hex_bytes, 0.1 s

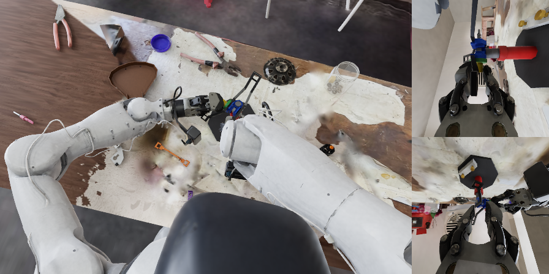R 86 668 256, 1 89 45, -99 -5 13, 23. L 44 718 356, 99 -2 12, 2 100 2, 16. Camera 868, 0 95 32, 100 0 0

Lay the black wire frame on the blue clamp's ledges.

8037EE801800800800C5D800800800800800800FFF
